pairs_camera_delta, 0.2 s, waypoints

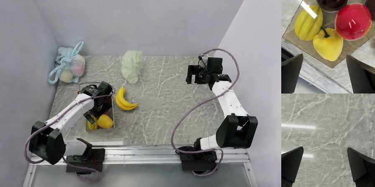R 315 -86 941, -13 -26 96, 99 -5 12, 87. L -227 122 893, -29 33 90, 66 -61 44, 86. Camera 950, 2 -52 -85

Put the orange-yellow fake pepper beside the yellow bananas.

R: position x=+0 y=+0 z=+0 rotation rx=+0.1 ry=+0.0 rz=+0.0 | L: position x=+2 y=+13 z=+29 rotation rx=+0.9 ry=+2.1 rz=+2.6 grip=-1
